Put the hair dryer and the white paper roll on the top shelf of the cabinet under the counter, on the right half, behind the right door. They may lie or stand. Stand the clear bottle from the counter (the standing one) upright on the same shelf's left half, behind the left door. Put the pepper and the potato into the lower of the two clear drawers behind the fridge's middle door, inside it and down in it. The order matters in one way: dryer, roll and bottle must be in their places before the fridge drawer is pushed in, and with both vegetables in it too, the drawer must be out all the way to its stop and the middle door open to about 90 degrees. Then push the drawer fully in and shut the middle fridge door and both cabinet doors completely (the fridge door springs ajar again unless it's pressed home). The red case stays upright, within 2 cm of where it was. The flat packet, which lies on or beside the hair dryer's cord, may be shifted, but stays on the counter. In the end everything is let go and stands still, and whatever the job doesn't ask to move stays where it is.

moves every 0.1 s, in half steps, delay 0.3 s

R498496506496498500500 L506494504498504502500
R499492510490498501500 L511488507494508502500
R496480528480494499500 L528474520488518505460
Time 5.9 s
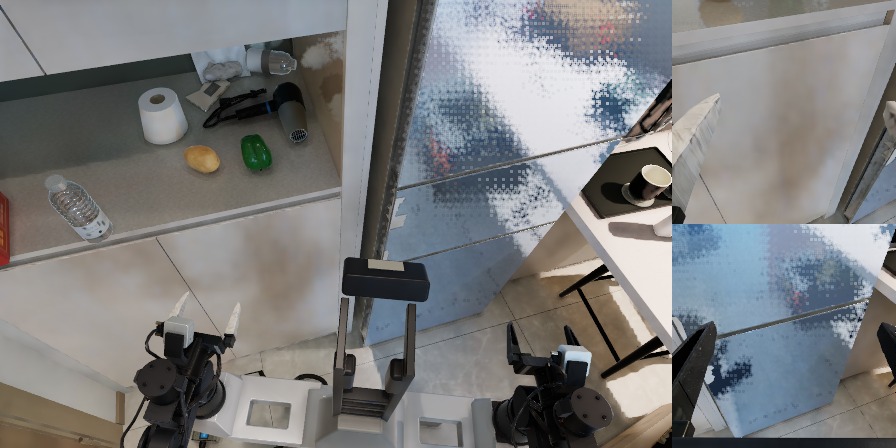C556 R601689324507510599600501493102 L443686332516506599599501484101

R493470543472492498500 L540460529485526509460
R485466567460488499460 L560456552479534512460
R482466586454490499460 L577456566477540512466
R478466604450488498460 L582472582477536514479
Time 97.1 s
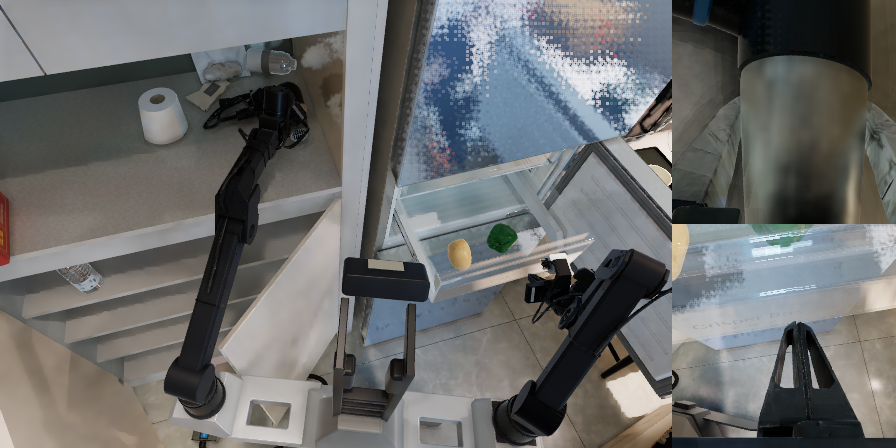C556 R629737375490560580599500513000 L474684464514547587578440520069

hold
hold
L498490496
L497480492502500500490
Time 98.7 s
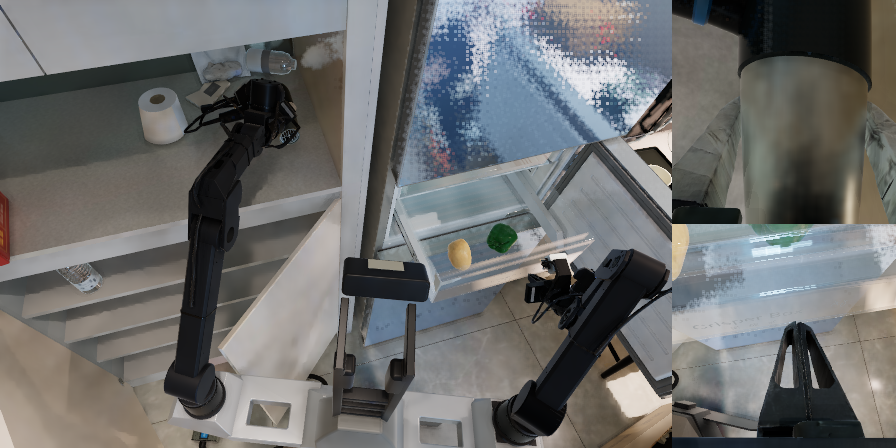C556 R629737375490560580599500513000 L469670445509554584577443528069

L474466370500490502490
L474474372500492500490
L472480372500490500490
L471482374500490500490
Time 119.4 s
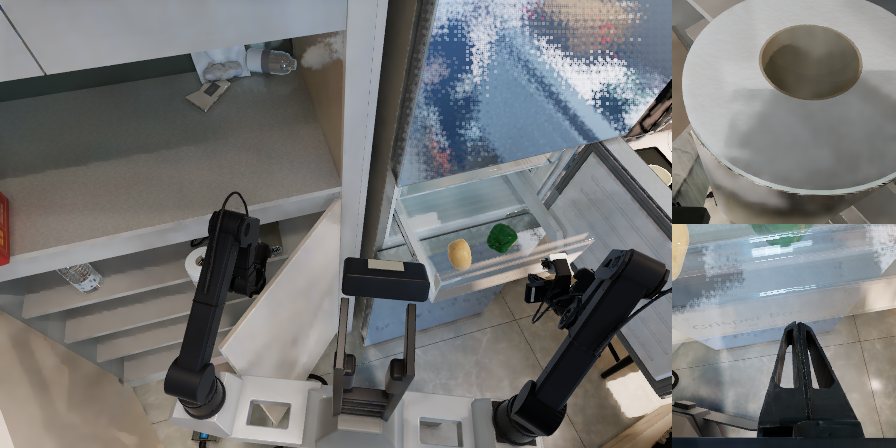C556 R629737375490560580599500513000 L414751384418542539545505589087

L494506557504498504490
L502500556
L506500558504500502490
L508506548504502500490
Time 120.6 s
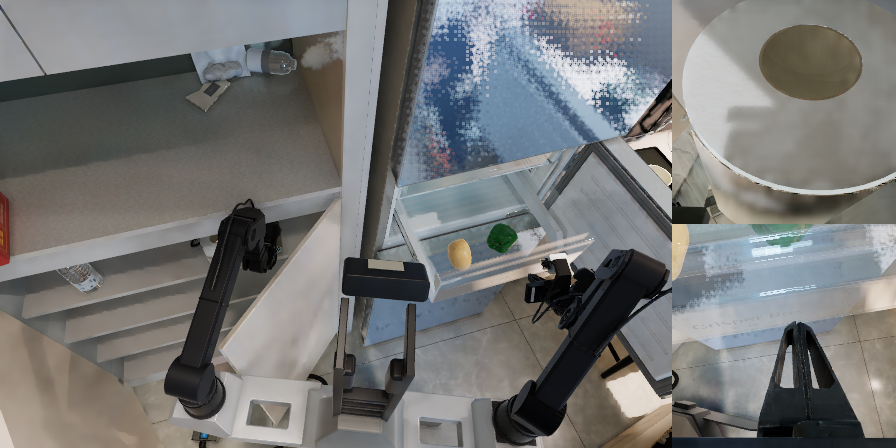C556 R629737375490560580599500513000 L415760408416535541544500590087

L496504498
L496504498
L496502498
L496502498
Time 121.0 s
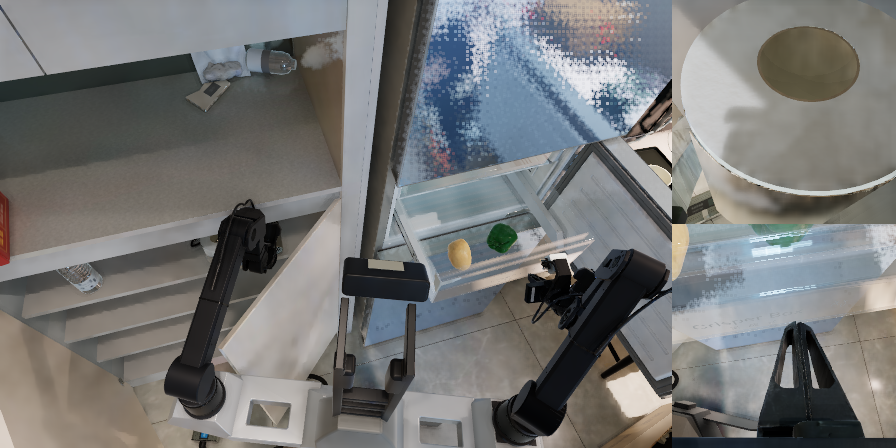C556 R629737375490560580599500513000 L416760408416535542545500589100

L496502498
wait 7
L508500495498502498500
L515500489498506496500
L536498477495516490500
L554496468493524486500
L553490460493522488500
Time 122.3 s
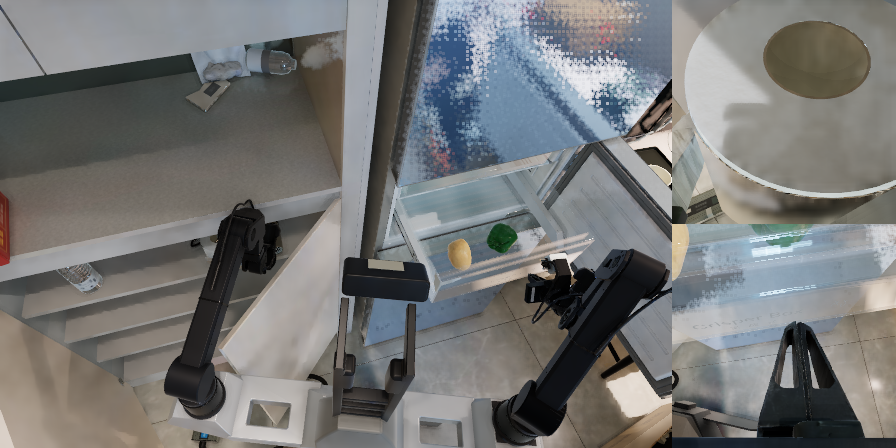C556 R629737375490560580599500513000 L415761407417536542546501589100

L545490457493520488500
L518482451493510488500
L496474444493500490500
L479466439493494490500
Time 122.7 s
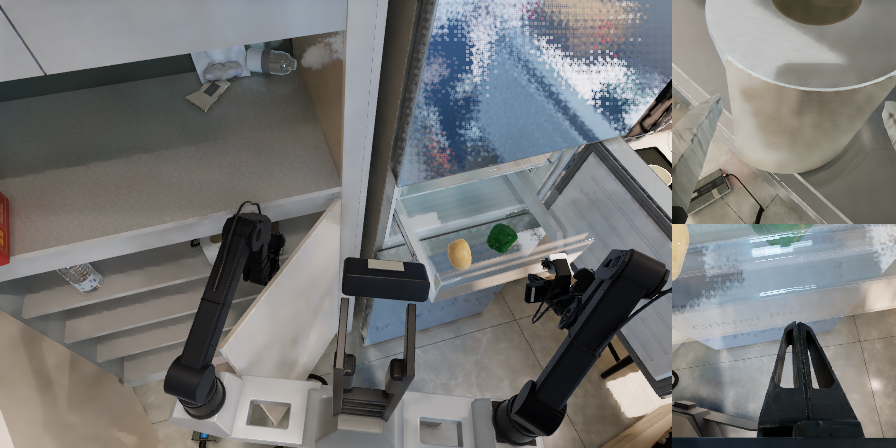C556 R629737375490560580599500513000 L424761401427545551557501582100

L471462436493492490500
L459454431491490491500
L451448429491490489500
L436438426491486487500
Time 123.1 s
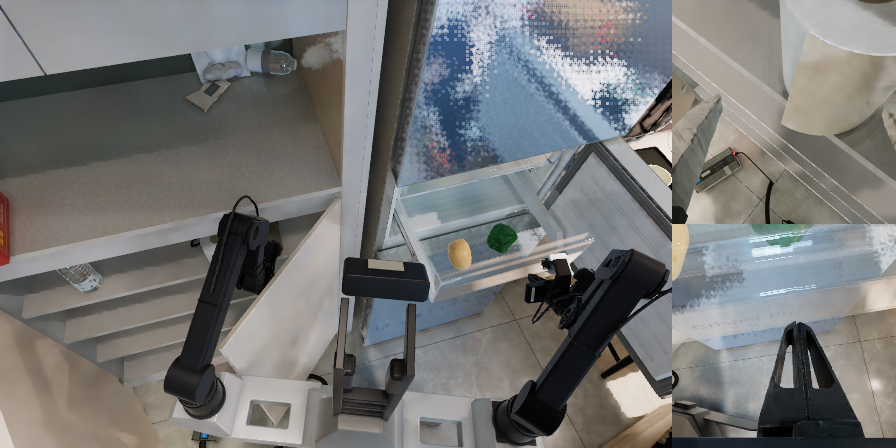C556 R629737375490560580599500513000 L423756389431553549558501581100

L428430423491484485500
L420426424491482487460
L416428424491482489460
L414432426493482488460
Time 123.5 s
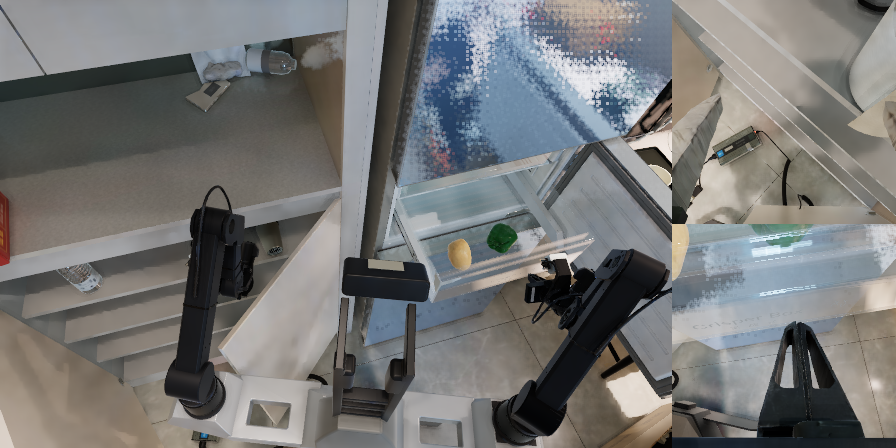C556 R629737375490560580599500513000 L413747375433563539552502585100

L414432426495482488460
L412432424497482488460
L410434424499482490462
L410436422501480492478
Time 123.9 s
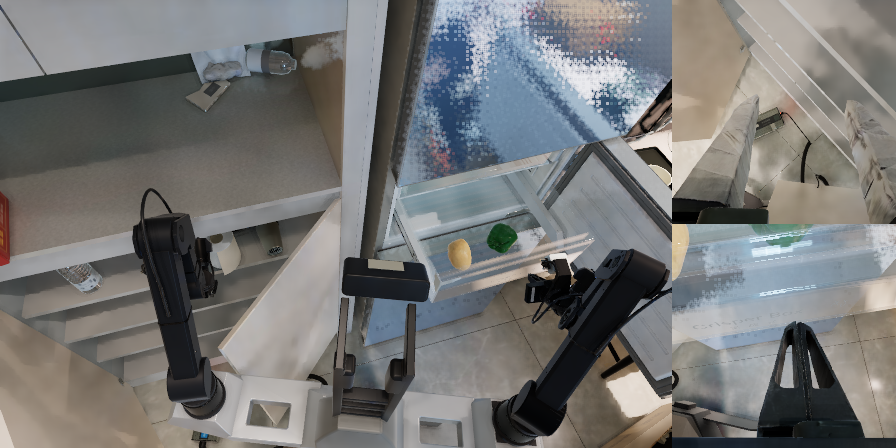C556 R629737375490560580599500513000 L397734361436572527544505590046

L410436422502480494500
L412436420500482494500
L412436418500482496500
L412436416502482496500
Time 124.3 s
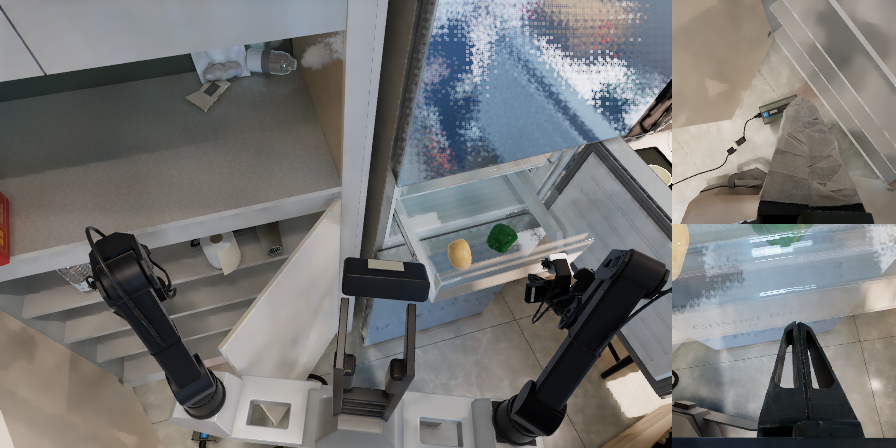C556 R629737375490560580599500513000 L381723345441579518536505593000

L413438414502484496500
L413442410502484496500
L415444408502484494500
L415452404500486494500
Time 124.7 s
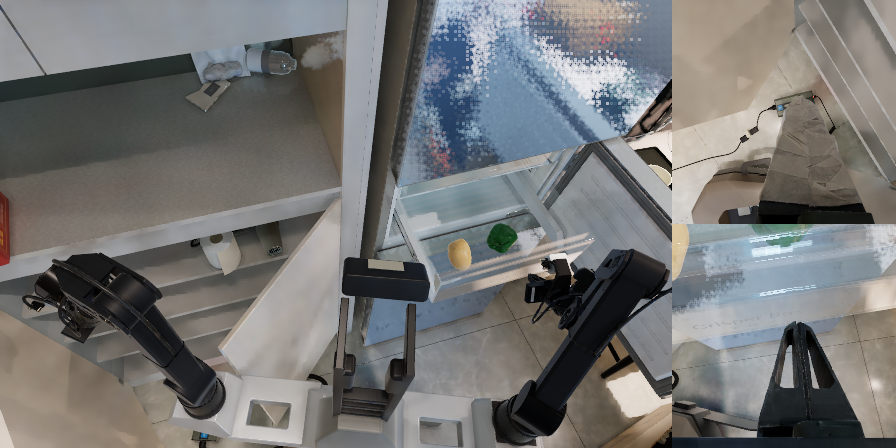C556 R629737375490560580599500513000 L365713329445583513528504596000

L415454402500488494500
L419464402502488494500
L419470402502488494500
L425478407502488494500
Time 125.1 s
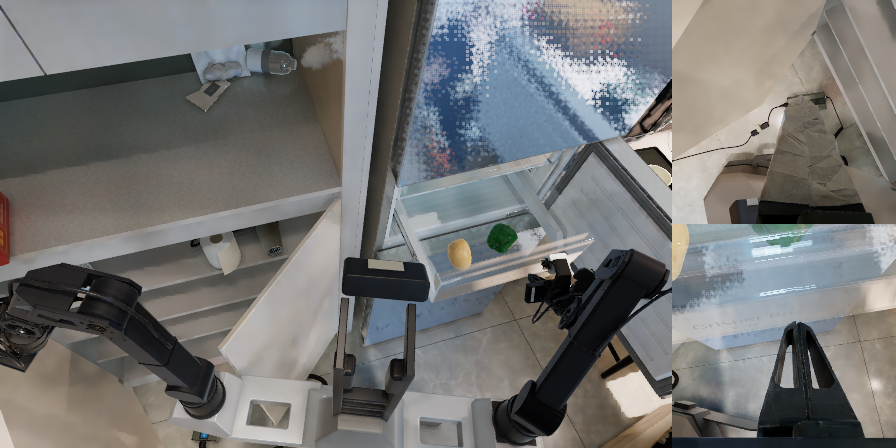C556 R629737375490560580599500513000 L350703311449585509522503598000

L429484411502490496500
L449504438502494498500
L467524460
L487552485
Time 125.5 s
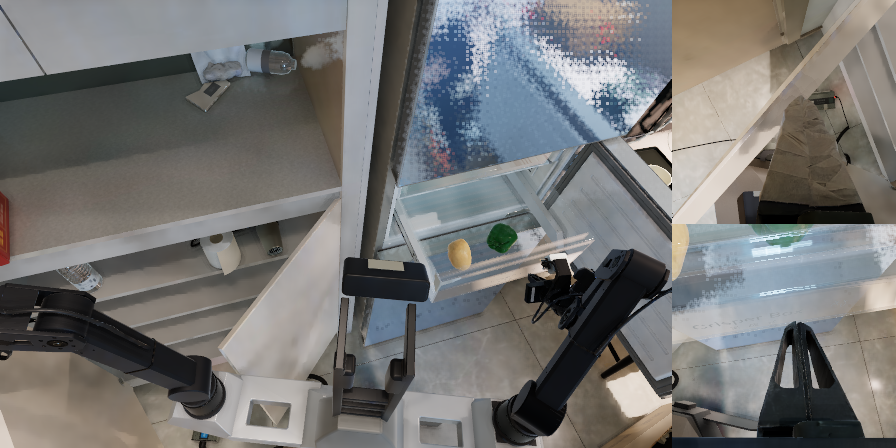C556 R629737375490560580599500513000 L335699293453588506515501599000

L496572496
L506566502
L506548502
L500518502
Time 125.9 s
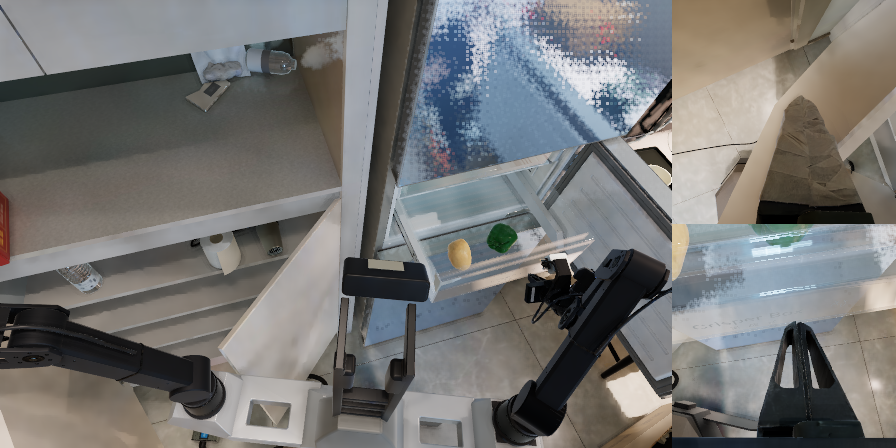C556 R629737375490560580599500513000 L329704286452588506513501599000

L500504502
hold
hold
L511500509
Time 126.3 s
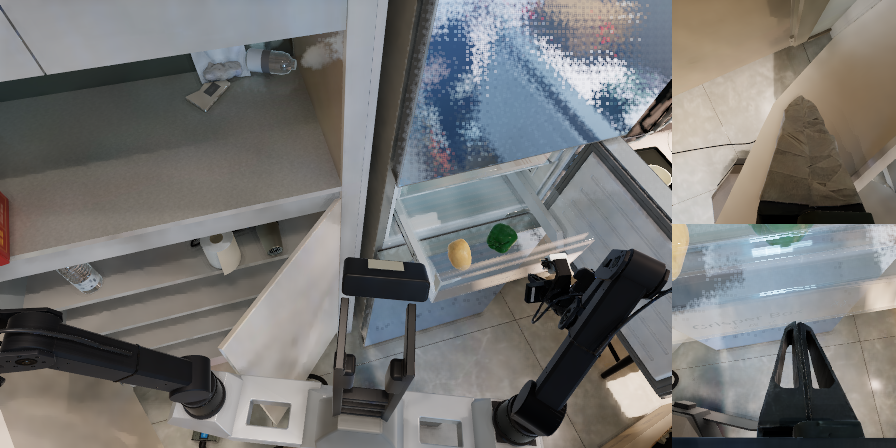C556 R629737375490560580599500513000 L330712286453588506513500599000

L519500517500502498500
L534502528500506496500
L543504537502508496500
L550508546502510494500
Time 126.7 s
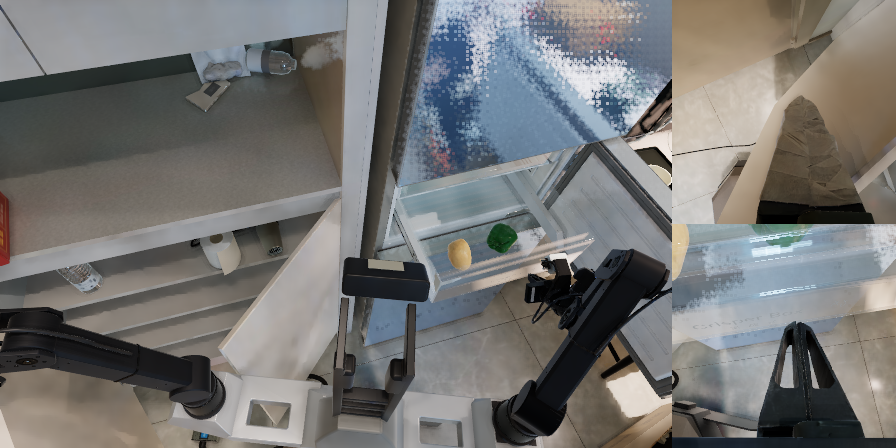C556 R629737375490560580599500513000 L330712286452587506513501599000

L552508548502510494500
L559510562502514496500
L565508571502518496500
L572510583502524494500
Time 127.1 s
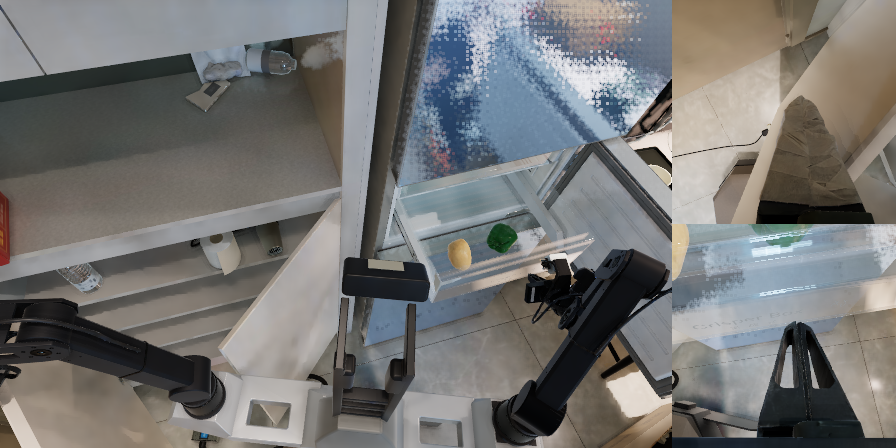C556 R629737375490560580599500513000 L336711291452587507517501599000

L571512587501526492500
L565512591502528494500
L559510592504530498500
L553508594506530504500
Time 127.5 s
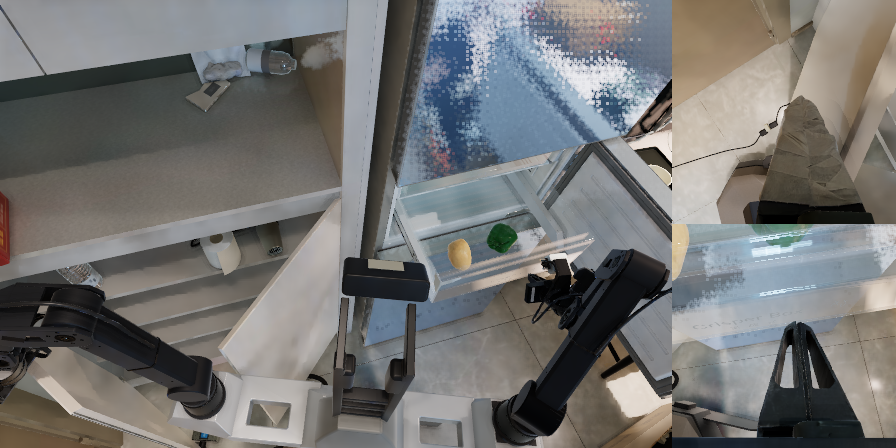C556 R629737375490560580599500513000 L346711304452587513529502596000

L547506595507530508500
L539504593507532510500
L535504594509532507500
L524500586511526507500
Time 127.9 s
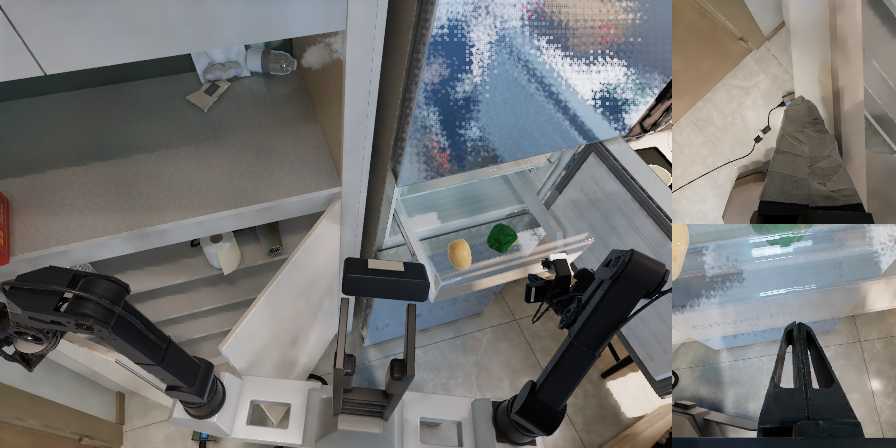C556 R629737375490560580599500513000 L354711321453585523546501589000

L518498577509522507500
L511498573509522507500
L507498572509520507500
L505498566509518507500
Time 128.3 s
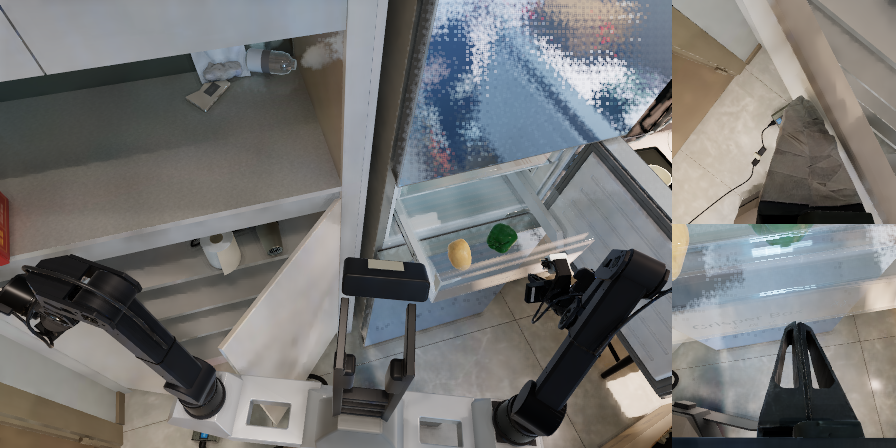C556 R629737375490560580599500513000 L360712337453581535561501579000

L504498560508516505500
L504498552508512503500
L501498544506510504500
L497496542506510506500
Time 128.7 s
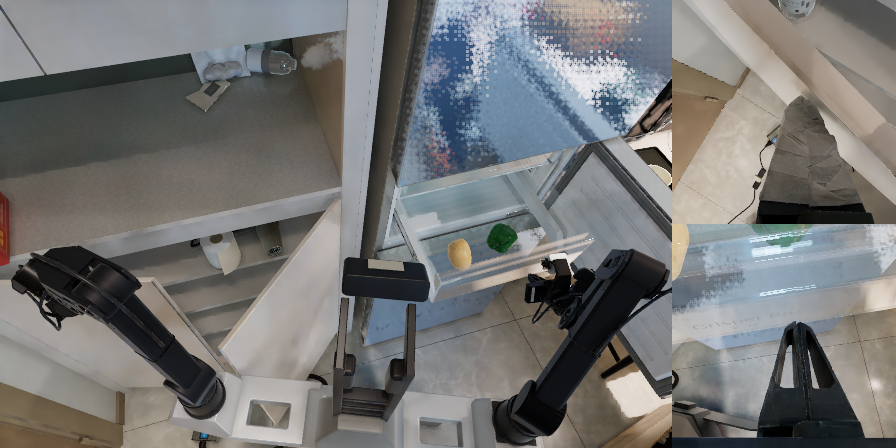C556 R629737375490560580599500513000 L360712348454577544569501572000

L495496544506508506500
L495496546506508506500
L495494546506510506500
L495494542506508504500
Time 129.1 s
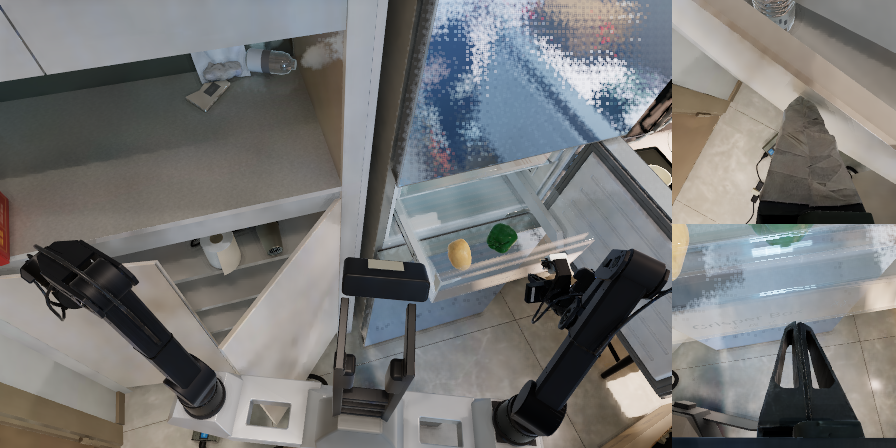C556 R629737375490560580599500513000 L361713355455575548573500568000

L495494538506506504500
L495494536506506504500
L495494534506506504500
L496494528504506504500
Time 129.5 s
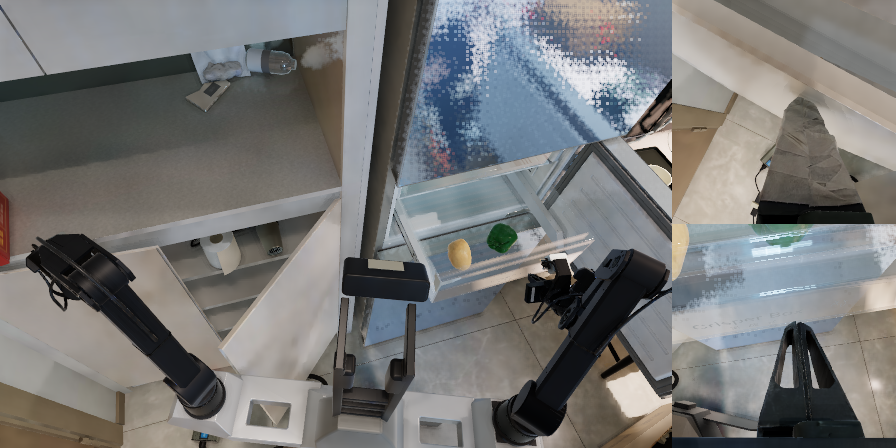C556 R629737375490560580599500513000 L360713362455573552576500565000

L496494524504504504500
L497494518
L499492516
L499490518504504502500
